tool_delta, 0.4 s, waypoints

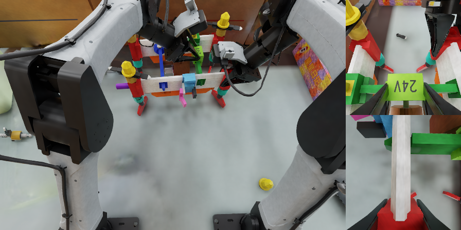R 151 412 318, -50 87 0, -9 -5 99, 34. L 63 371 385, 79 60 9, 10 2 -99, 40. Camera 553, 0 90 43, 100 0 0

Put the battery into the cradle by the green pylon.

R500500500500500500466 L500500500500500500523
